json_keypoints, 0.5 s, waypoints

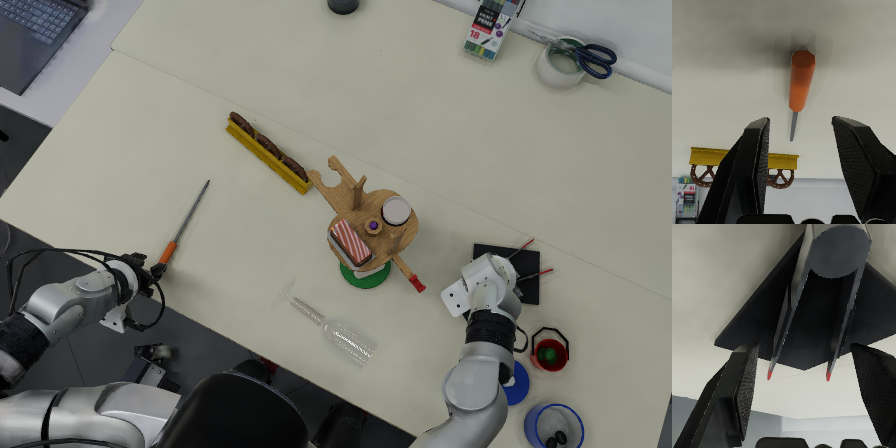R 426 -217 32, 40 -28 -87, 58 81 0, 53. L 177 324 50, 57 5 -82, -8 100 0, 34. Camera 106 -58 940, 29 14 -95, 45 -89 0
{"right": {"points": [378.3, -183.4, 137.1, 405.2, -247.0, 32.4, 447.6, -187.5, 32.6]}, "left": {"points": [109.0, 318.7, 148.4, 175.2, 351.4, 50.0, 179.5, 297.1, 49.8]}}

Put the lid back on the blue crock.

{"right": {"points": [374.7, -179.6, 147.1, 402.1, -243.7, 42.8, 444.6, -183.2, 42.9]}, "left": {"points": [109.0, 318.7, 148.4, 175.3, 351.3, 50.0, 179.5, 297.1, 49.9]}}
